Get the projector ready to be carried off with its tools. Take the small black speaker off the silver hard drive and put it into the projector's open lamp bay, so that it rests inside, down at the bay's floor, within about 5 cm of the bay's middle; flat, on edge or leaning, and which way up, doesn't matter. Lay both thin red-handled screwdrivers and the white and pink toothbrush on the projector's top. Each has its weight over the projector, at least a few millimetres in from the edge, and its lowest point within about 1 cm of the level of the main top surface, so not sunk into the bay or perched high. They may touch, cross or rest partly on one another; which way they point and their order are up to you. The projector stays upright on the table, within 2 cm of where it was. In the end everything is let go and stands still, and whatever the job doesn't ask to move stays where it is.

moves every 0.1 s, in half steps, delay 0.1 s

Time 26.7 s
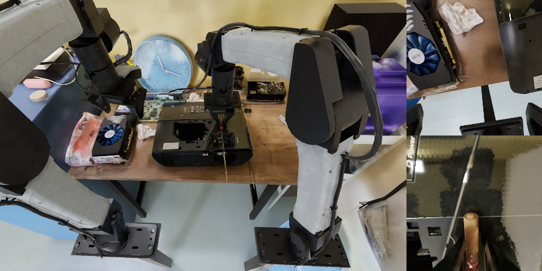C551 R508611349503600503600497503021 L440590339500600505597501477098

R498478507
R500456506
R514440506508498512509
R528428510520496523509
R553434502529494533500
R567438492535492539500
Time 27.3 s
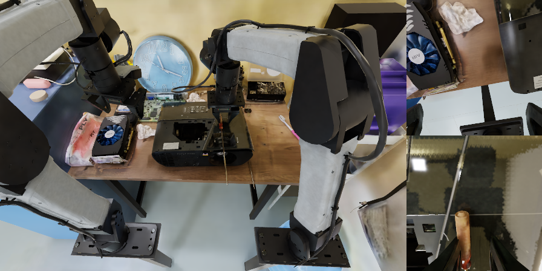C551 R511610350498600504600501502029 L440590339500600505597501477098

R570450482534488542500
R567462479532484542500
R561470479530482543500
R554472479533480544500
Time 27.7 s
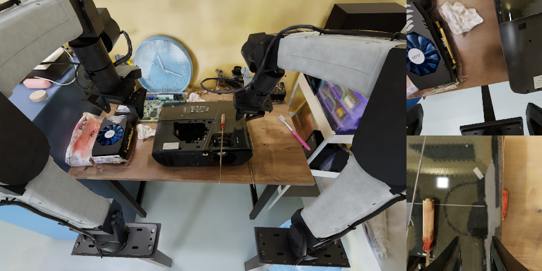C551 R525607349479596521598520504029 L440590339500600505597501477098

R543476483535480544500
R534478483537478545500
R527490485536478541500
R522500485535478539500
